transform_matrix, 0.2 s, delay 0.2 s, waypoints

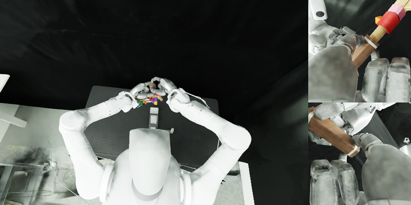R 539 36 448, 14 83 -55, -99 13 -7, 20, tips -41 -83 194, -38 -110 194, -21 -77 97, -3 -80 91, 17 -87 79. L 542 12 392, 4 -98 -18, 100 4 1, 20, tips -42 86 192, -41 114 194, -20 80 100, 0 82 91, 19 85 84. Camera 52 -12 1242, 43 2 -90, 10 -99 2
right matrix: -0.014 -0.990 0.143 0.539 -0.549 0.127 0.826 0.036 -0.836 -0.067 -0.545 0.448; gripper: 0.020; thumb: -0.041 -0.083 0.194; index: -0.038 -0.110 0.194; middle: -0.021 -0.077 0.097; ring: -0.003 -0.080 0.091; little: 0.017 -0.087 0.079
left matrix: -0.001 0.999 0.044 0.542 0.182 0.043 -0.982 0.012 -0.983 0.007 -0.182 0.392; gripper: 0.020; thumb: -0.042 0.086 0.192; index: -0.041 0.114 0.194; middle: -0.020 0.080 0.100; ring: 0.000 0.082 0.091; little: 0.019 0.085 0.084

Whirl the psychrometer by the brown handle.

right matrix: 0.185 -0.964 0.190 0.531 -0.360 0.114 0.926 0.027 -0.915 -0.239 -0.326 0.447; gripper: 0.000; thumb: -0.041 -0.082 0.195; index: -0.038 -0.110 0.195
left matrix: 0.187 0.972 0.142 0.546 0.387 0.060 -0.920 0.016 -0.903 0.227 -0.365 0.390; gripper: 0.000; thumb: -0.043 0.085 0.193; index: -0.041 0.115 0.194; ring: 0.000 0.082 0.092
